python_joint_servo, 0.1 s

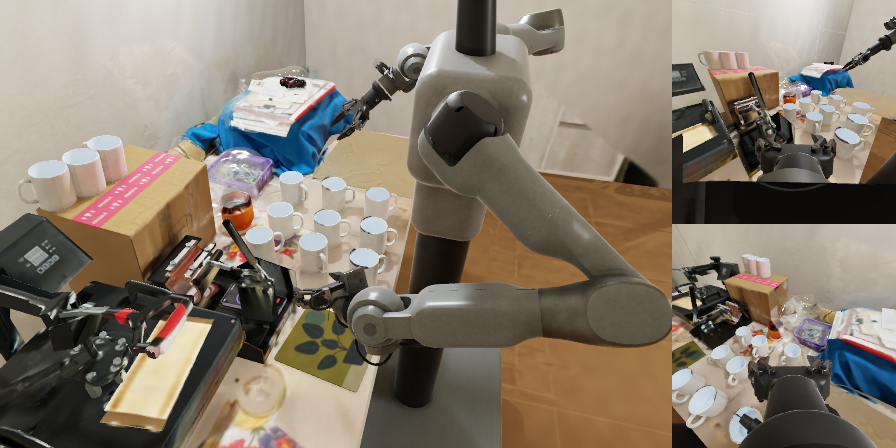R joints 37 -35 -88 133 59 -26 -17, 357 -314 252, 66 37 -65, 50 -87 1, 89. L joints 124 -58 -62 -126 -22 2 44, 250 238 179, 63 -62 -47, -70 -71 0, 89. Camera 7 920 918, 21 -75 -62, -96 -27 1
right.servo_j([0.638, -0.606, -1.544, 2.326, 1.035, -0.462, -0.299])
right.gripper.move(0.089)
left.servo_j([2.157, -1.005, -1.089, -2.195, -0.380, 0.039, 0.771])
left.gripper.move(0.089)

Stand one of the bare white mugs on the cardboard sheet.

right.servo_j([0.681, -0.352, -1.736, 2.313, 1.099, -0.423, -0.082])
left.servo_j([2.137, -0.903, -1.035, -2.211, -0.330, 0.071, 0.811])
